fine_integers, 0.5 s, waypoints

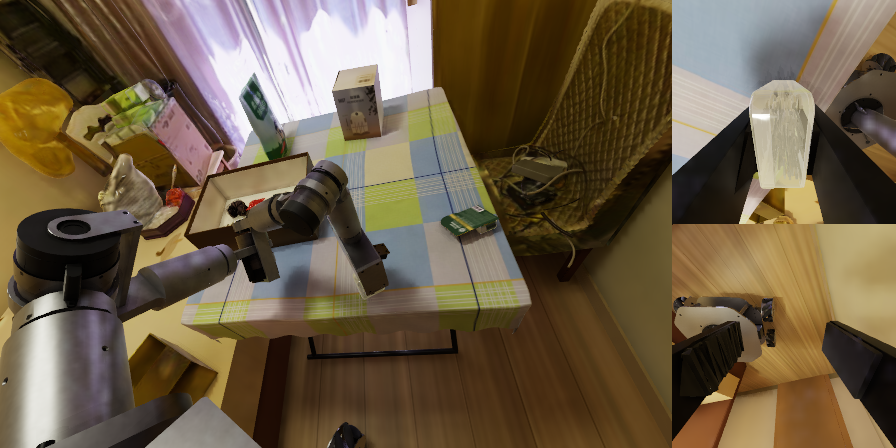R 439 -444 -1, -30 2 -95, 1 -100 -2, 72. L 506 252 49, 0 0 -100, -59 -80 0, 23. Base. Head 35 55. Camera 292 27 595, 44 51 -74, 50 -82 -27
43928,-44443,-133,-30861,-266,4745,7189,50584,25197,4881,-29841,9814,22,2345,0,0,0,6062,9524

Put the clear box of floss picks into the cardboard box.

43951,-44417,-132,-30866,-272,4739,7189,51538,27207,13844,-30534,6970,107,1868,1,0,0,6042,9521
